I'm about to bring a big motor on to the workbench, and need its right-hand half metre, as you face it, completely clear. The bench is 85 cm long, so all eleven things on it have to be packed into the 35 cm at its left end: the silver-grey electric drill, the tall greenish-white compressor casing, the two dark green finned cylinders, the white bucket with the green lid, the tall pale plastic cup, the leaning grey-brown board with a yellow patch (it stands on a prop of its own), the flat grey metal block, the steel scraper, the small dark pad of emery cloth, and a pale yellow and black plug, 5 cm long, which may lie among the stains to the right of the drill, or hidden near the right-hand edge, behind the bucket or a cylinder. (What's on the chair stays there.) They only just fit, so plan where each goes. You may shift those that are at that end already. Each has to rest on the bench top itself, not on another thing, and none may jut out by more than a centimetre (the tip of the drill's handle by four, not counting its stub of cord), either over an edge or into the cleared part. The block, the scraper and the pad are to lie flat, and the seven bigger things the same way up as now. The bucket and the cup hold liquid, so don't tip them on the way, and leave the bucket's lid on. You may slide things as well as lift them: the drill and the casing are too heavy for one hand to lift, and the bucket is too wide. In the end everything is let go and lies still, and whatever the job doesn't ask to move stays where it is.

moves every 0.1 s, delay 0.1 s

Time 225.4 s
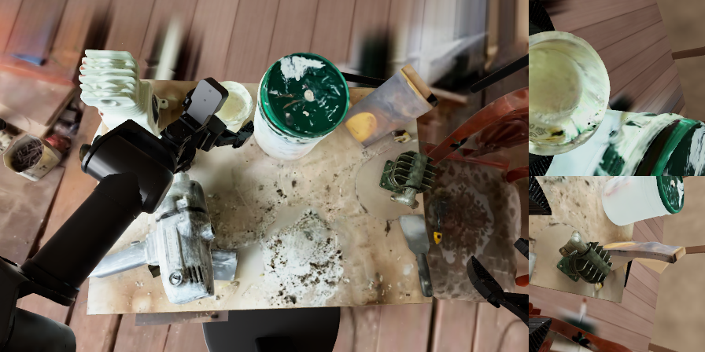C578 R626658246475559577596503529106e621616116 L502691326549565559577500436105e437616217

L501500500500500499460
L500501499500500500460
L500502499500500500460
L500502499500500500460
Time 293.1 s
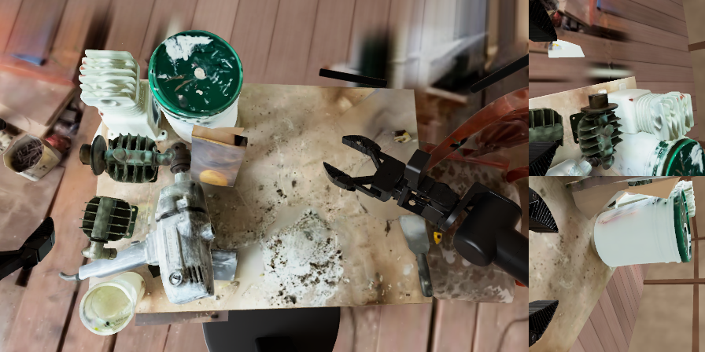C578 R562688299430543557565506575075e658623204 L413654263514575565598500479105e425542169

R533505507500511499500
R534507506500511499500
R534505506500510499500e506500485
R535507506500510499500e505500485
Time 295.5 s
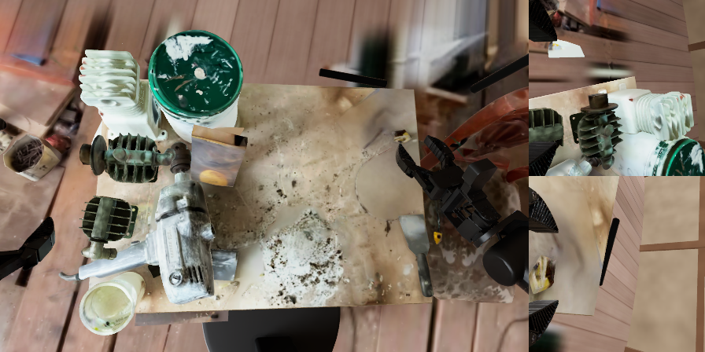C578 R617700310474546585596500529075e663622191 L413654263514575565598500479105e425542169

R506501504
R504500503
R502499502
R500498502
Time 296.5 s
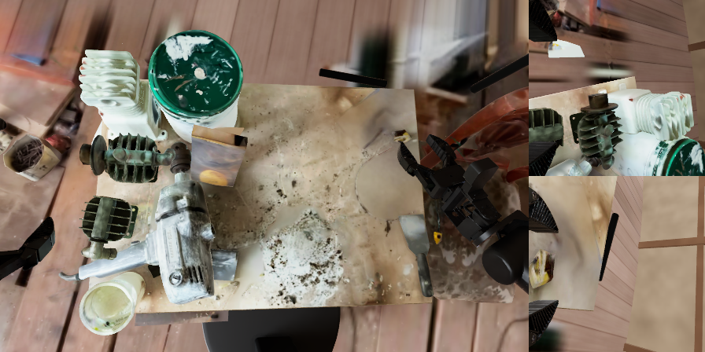C578 R619701311475545586596500528075e662624192 L413654263514575565598500479105e425542169

hold
R499508505500498500500
R498516511500496500500
R498522513499497500500
R498523514
R498515509
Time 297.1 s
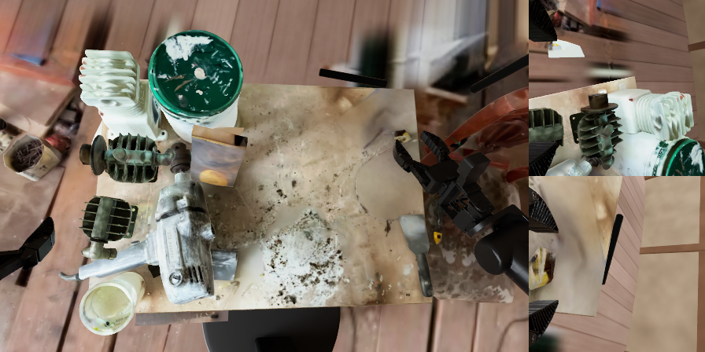C578 R618708316472545584595501531075e658628195 L413654263514575565598500479105e425542169

R498510505
R499510505
R498509504
R499505502
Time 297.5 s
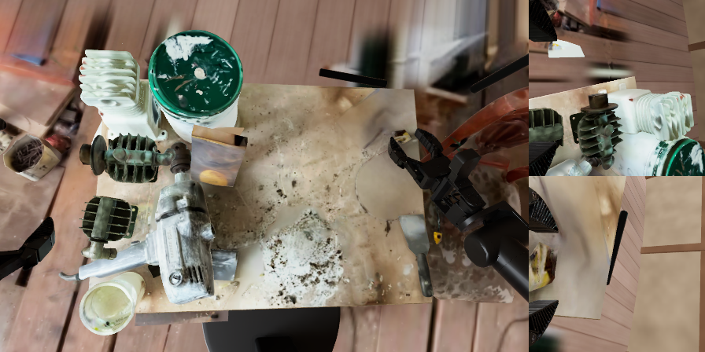C578 R617712318472546584595501531075e654631197 L413654263514575565598500479105e425542169

R499502501500500500460
R499501499500499500460
R499501499500499500460
R500501499500500499460
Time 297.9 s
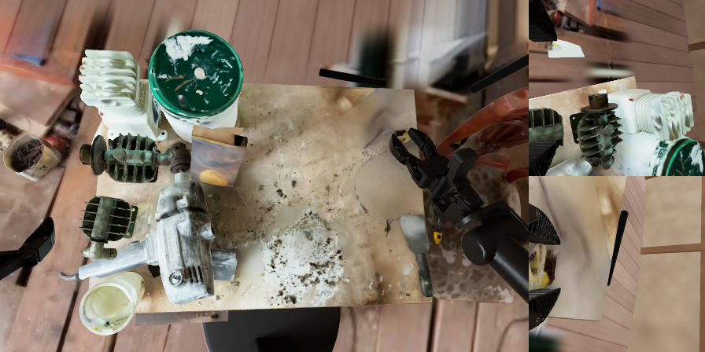C578 R617712318472545585595501532046e653632198 L413654263514575565598500479105e425542169

R500501499500500499460
R500501499500500500460
R500501499500500500460
R500496499
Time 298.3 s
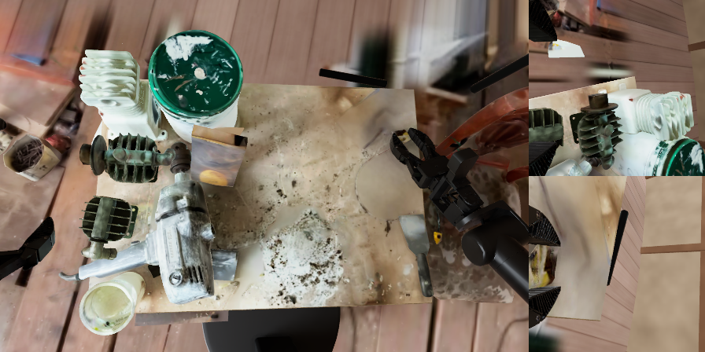C578 R617712318472545585595500531046e653631198 L413654263514575565598500479105e425542169

R500492499
R500484500
R500480501
R500485502
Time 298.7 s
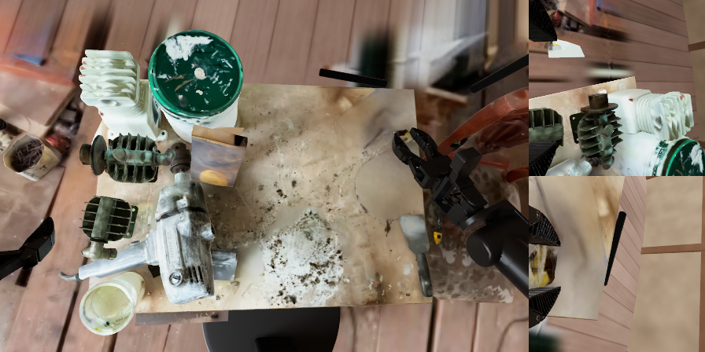C578 R617707318472546584595500531046e655629197 L413654263514575565598500479105e425542169

R500494501
hold
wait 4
R489499495500498500490
R477500489500495500490
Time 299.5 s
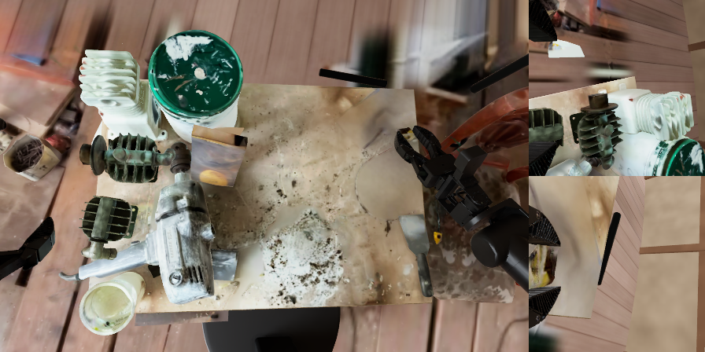C578 R616706318471545585595500532046e657628196 L413654263514575565598500479105e425542169

R469501484500494500490
R468502483500494500490
R467501482499493500490
R467501483499493500490
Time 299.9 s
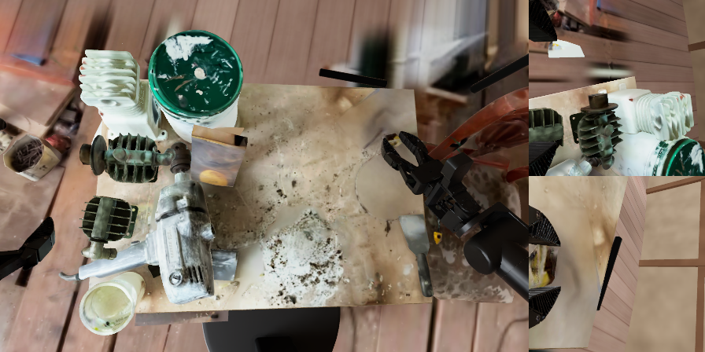C578 R603706312464546581592500540046e657629195 L413654263514575565598500479105e425542169

R468500483500494500490e496506494
R468501483500494500490e495507493
R467501483500494501490
R467500484500494501490
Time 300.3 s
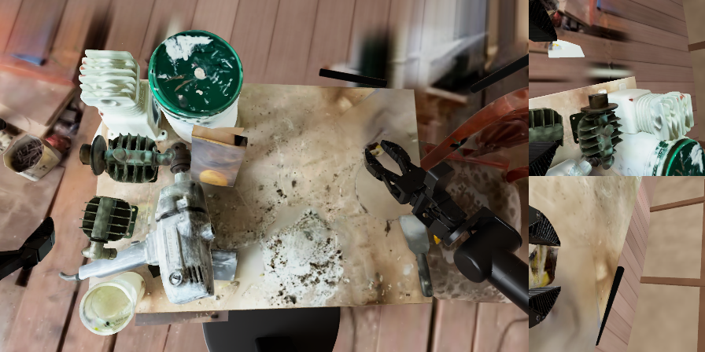C578 R590706305457545578588500548046e656630193 L413654263514575565598500479105e425542169

R466501483500493500490
R466501483500493500490
R467500484500493500490
R467499484500494500490
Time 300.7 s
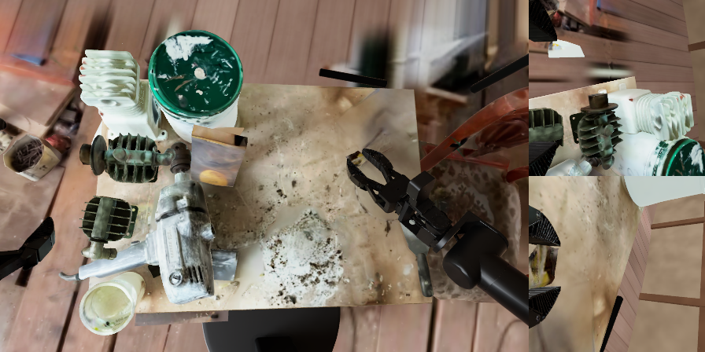C578 R577706299450546574583500556046e654632193 L413654263514575565598500479105e425542169

R467499484500494500490
R465499484500493501490
R466499484500493501490e490510496
R467499484500493500490e489510496
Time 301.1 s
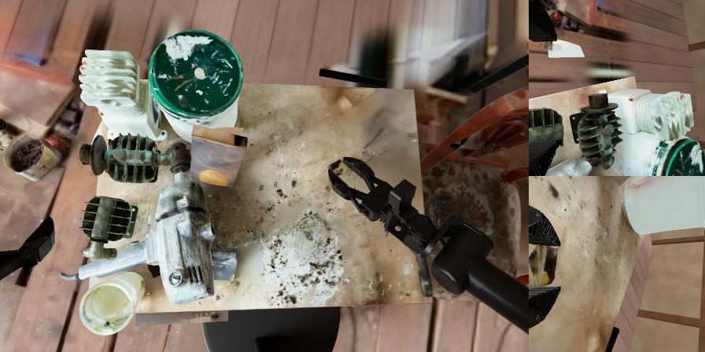C578 R564706293444546569577500563046e651634193 L413654263514575565598500479105e425542169

R467499484500494501490
R467499484500494501490
R466500482500493500490
R466499483500493500490
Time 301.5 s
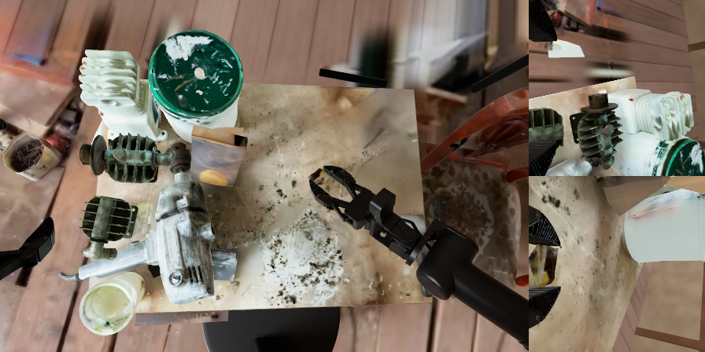C578 R552706286438546564572500570046e647637193 L413654263514575565598500479105e425542169

R466498484500493500490
R466498484500493500490
R466498484500493501490e486509499
R466499483500493501490e485510498
